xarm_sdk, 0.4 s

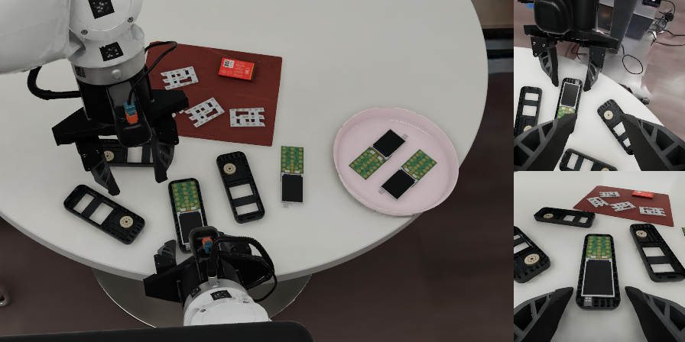R 405 -34 10, 81 13 -57, 16 -99 0, 52. L 436 36 123, -29 -11 -95, -33 94 -1, 44. Camera -1 -16 853, 52 -11 -85, -7 -99 8
right.set_servo_cartesian([405.1, -34.5, 9.9, 180.0, -55.0, 9.1])
right.set_gripper_position(602)
left.set_servo_cartesian([436.4, 35.8, 122.7, -179.3, -18.1, -161.0])
left.set_gripper_position(512)

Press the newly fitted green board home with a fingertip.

right.set_servo_cartesian([410.7, -33.4, 26.6, 180.0, -55.0, 9.1])
right.set_gripper_position(598)
left.set_servo_cartesian([436.3, 35.5, 122.7, -179.3, -18.1, -161.1])
left.set_gripper_position(514)
